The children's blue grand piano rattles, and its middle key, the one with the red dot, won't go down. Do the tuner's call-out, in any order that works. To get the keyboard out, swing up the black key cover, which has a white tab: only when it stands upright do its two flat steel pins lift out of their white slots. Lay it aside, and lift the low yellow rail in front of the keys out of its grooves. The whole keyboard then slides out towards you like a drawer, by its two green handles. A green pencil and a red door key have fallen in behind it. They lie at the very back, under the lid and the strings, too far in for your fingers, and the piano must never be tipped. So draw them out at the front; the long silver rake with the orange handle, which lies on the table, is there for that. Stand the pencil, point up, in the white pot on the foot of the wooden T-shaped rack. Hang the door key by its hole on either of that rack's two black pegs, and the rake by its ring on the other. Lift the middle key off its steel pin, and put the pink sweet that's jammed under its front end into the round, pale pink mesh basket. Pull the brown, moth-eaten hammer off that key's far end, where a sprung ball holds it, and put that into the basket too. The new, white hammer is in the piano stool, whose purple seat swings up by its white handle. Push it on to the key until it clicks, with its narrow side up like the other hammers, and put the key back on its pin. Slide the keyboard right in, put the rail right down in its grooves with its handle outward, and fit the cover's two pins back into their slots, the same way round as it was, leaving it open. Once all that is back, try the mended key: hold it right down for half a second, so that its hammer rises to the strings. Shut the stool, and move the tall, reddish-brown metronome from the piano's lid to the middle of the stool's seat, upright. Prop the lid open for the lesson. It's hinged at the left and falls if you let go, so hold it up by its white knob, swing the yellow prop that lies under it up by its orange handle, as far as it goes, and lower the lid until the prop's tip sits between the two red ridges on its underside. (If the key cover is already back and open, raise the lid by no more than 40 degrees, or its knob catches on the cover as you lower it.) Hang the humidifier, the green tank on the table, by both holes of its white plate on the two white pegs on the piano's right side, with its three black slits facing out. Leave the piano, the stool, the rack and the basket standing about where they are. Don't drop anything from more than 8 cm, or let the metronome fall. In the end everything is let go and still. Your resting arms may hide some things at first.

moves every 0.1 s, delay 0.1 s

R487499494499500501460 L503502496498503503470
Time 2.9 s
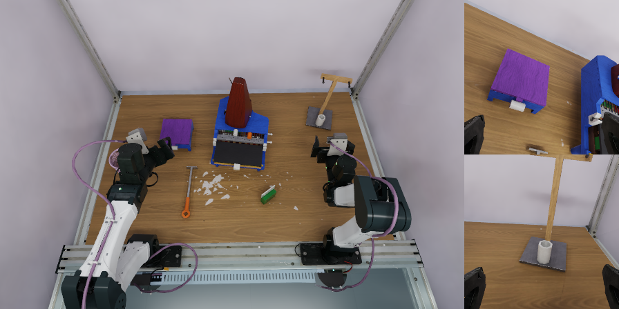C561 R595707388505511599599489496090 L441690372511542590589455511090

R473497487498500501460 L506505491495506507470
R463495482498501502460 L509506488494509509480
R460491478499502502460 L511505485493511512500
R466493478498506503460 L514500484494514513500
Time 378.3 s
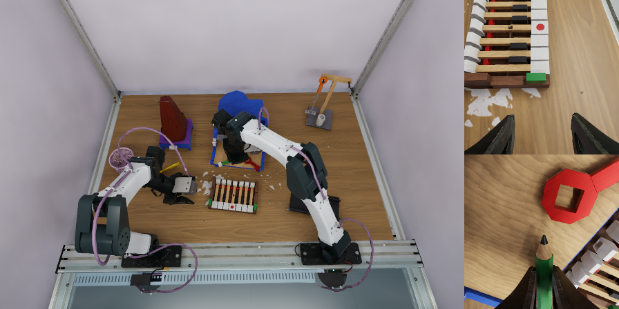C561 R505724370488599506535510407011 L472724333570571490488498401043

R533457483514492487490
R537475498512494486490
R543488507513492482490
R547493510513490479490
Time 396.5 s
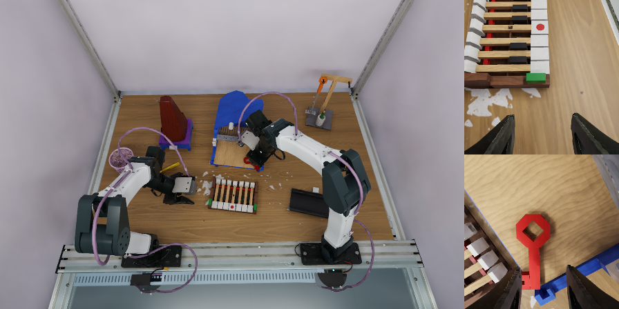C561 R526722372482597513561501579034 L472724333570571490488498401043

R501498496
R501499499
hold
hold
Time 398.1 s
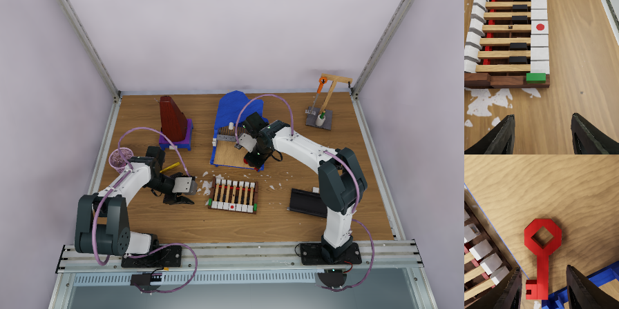C561 R524725371482598511560502580034 L472724333570571490488498401043

R500510499
R500509499
R501509498
R501508498
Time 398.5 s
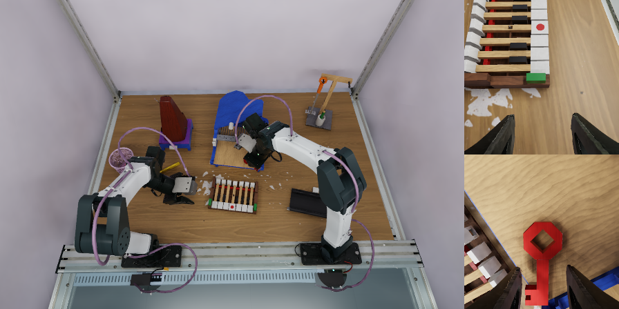C561 R524726371482598511559502580034 L472724333570571490488498401043

R501506498
hold
hold
hold
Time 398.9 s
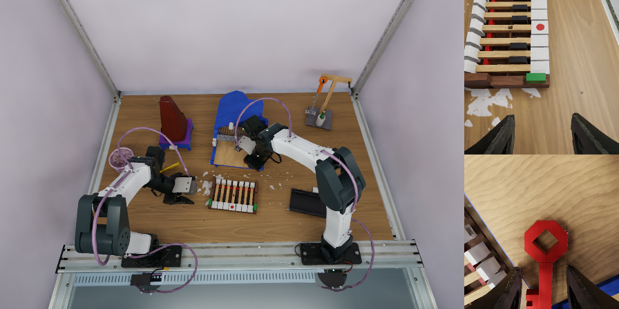C561 R524728370482598510559503580034 L472724333570571490488498401043

hold
hold
R501499500501501500467
R501499500501501500467
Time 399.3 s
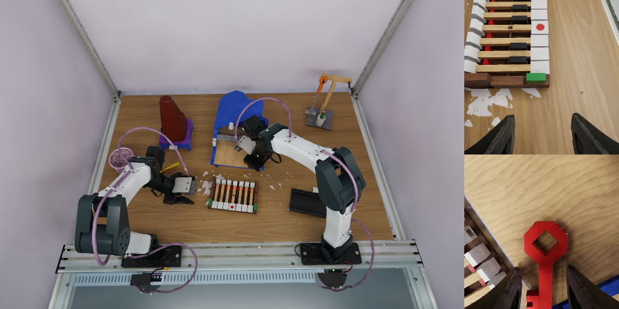C561 R524728370482598510560503580027 L472724333570571490488498401043

R501499500500500500481
R500499500500500500492
R500499500500500500492
R500499500500500500492
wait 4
R499487495
R499474489
R501463476503502501492
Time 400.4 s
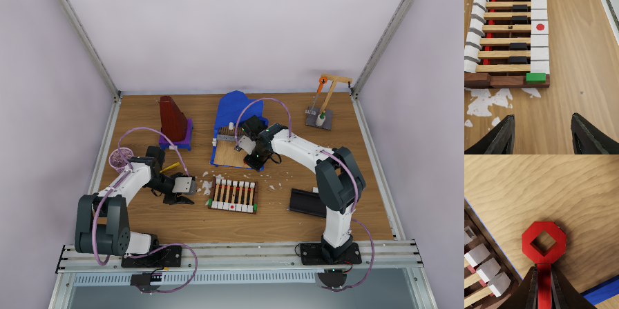C561 R524728370482598510561503580009 L472724333570571490488498401043

R504452465506503502492
R516452481513507505492
R531462500517511505492
R533479515515512504492
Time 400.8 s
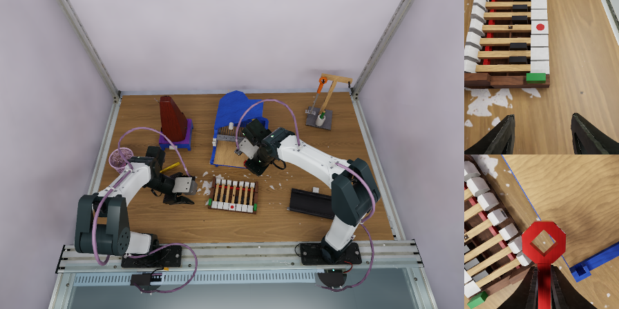C561 R524717361480597515561501579009 L472724333570571490488498401043

R535487527516514504492
R535486533519514505492
R529484530518511505492
R531477532521512506492
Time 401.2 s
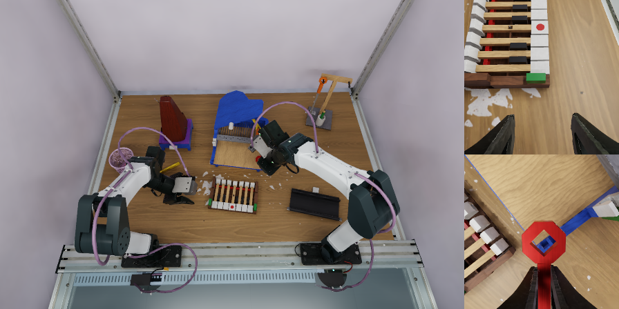C561 R536716364480594527570495571009 L472724333570571490488498401043

R531473536524512507492
R527478531521510505492
R531477532522511505492
R532474536524511505492
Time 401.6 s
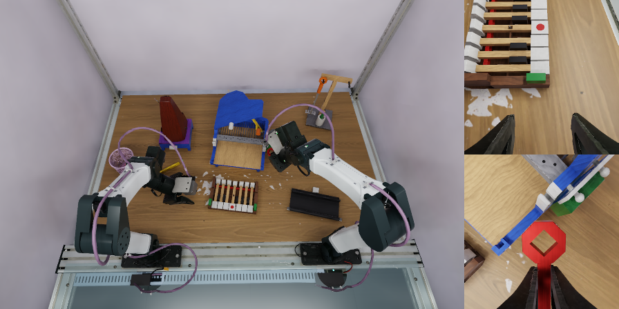C561 R545713370479588543579489561009 L472724333570571490488498401043

R529477532521509505492
R532474533523510505492
R533471535525510505492
R529473531522509504492
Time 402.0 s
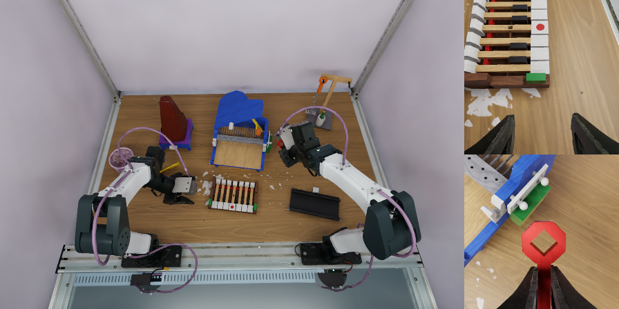C561 R554711377480580557586486550009 L472724333570571490488498401043

R531470532524509504492
R533467535525510504492
R530470530523509503492
R532469531524510503492
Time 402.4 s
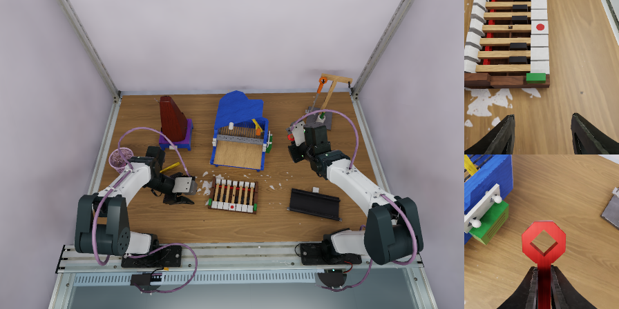C561 R564709383484570570591483538009 L472724333570571490488498401043

R534466533526510504492
R530467529524509503492
R534466530525510504492
R534465532526510504492
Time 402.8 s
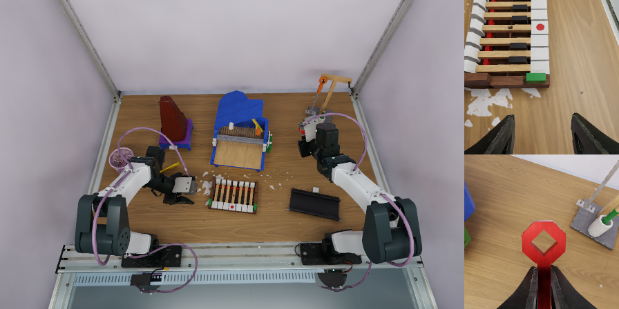C561 R573706390490558581595482525009 L472724333570571490488498401043

R529469528523509504492
R533472529523510505492
R535470529524511506492
R531471526522509505492
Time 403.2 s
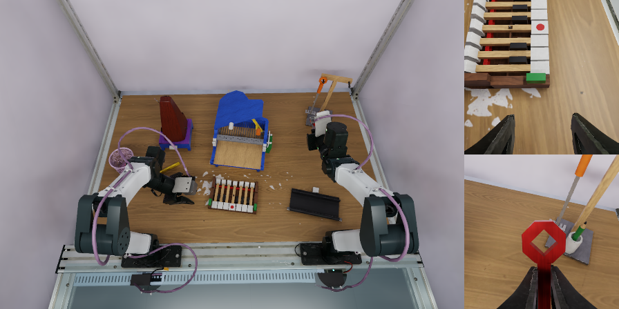C561 R583702397497544590598482512009 L472724333570571490488498401043

R533470527523510505492
R536467527525511505492
R532469524523510505492
R534469524524511505492
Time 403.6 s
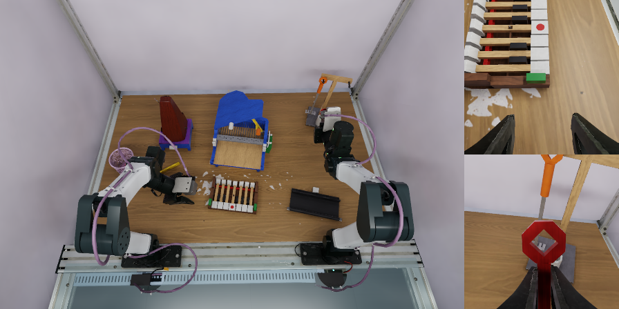C561 R590699403503533594599485502009 L472724333570571490488498401043

R535465522524511504492
R536463522524511504492
R528464517521509502492
R525460516520509502492
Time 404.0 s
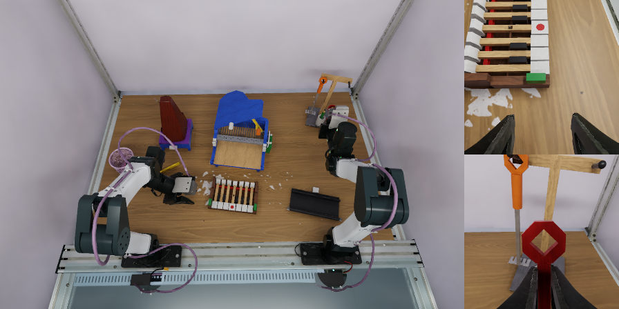C561 R599700409511522597599491491009 L472724333570571490488498401043

R523458515520508501492
R523461515519508501492
R522466513517507501492
R521470511515507501492
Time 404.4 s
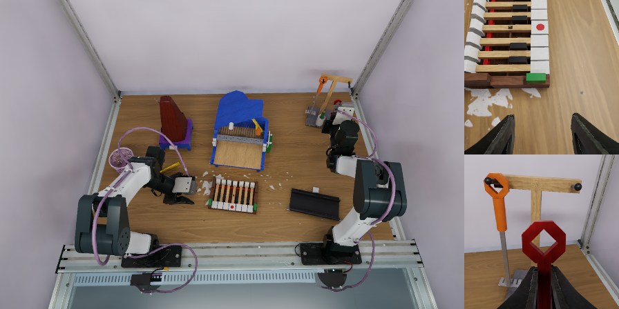C561 R603696412515512598599495485009 L472724333570571490488498401043

R520470510514507500492
R519469509514506500492
R519471509513506500492
R518472508513506500492
